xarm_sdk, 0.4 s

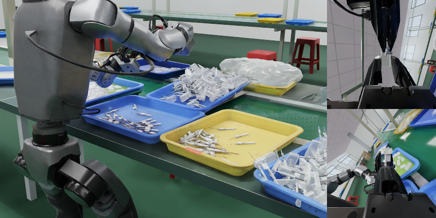R 345 32 200, 4 99 -15, 66 -14 -74, 3. L 361 62 210, 71 -33 63, 64 -7 -76, 20. Camera -565 -816 395, 73 61 -32, 64 -77 0
right.set_servo_cartesian([345.2, 31.7, 199.9, -101.8, -41.2, 5.4])
right.set_gripper_position(37)
left.set_servo_cartesian([361.3, 61.5, 209.8, -50.5, 9.4, -107.3])
left.set_gripper_position(214)

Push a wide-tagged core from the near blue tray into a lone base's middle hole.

right.set_servo_cartesian([345.5, 31.5, 201.1, -101.6, -42.1, 4.7])
right.set_gripper_position(197)
left.set_servo_cartesian([360.7, 60.0, 209.1, -50.7, 9.1, -107.8])
left.set_gripper_position(0)
